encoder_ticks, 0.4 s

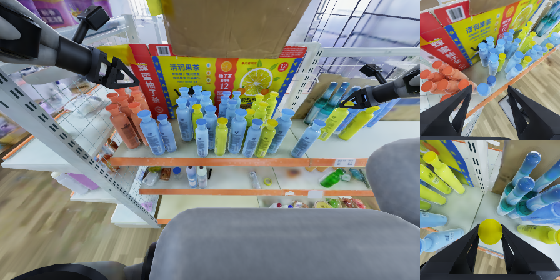R joints -12 78 20 -101 45 61 -48, 544 -486 206, 59 20 -78, 31 -95 -2, 38. L joints -96 98 -74 -116 79 36 -32, 440 288 344, 63 -44 -64, -57 -82 0, 69. Torso joints 704. Base. Camera 66 60 494, 69 0 -72, 1 -100 0
1912,2930,2274,897,2557,2741,1507,38,961,3161,1207,729,2949,2455,1685,69,704,0,0,2048

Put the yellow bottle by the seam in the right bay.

1863,2948,2215,1112,2475,2675,1453,0,961,3161,1207,729,2949,2455,1685,70,704,0,0,2048
